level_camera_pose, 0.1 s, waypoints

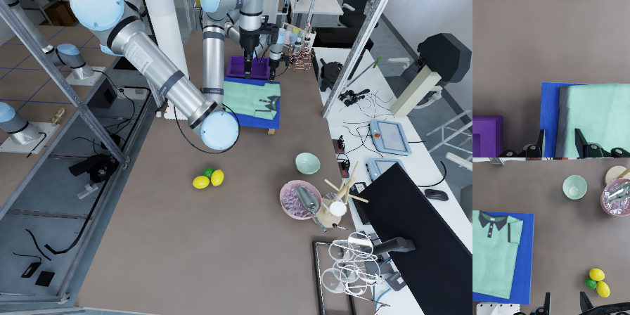R 51 477 759, 0 100 0, -7 0 -100, 42. L 264 882 1311, 0 100 0, -6 0 -100, 41. Camera 1000, 1 82 57, 100 -1 0
R513619440500600500493500400042 L566721578500600500494500400041

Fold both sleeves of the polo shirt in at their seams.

R513619440500600501492500400042 L565722577500600500494500400042
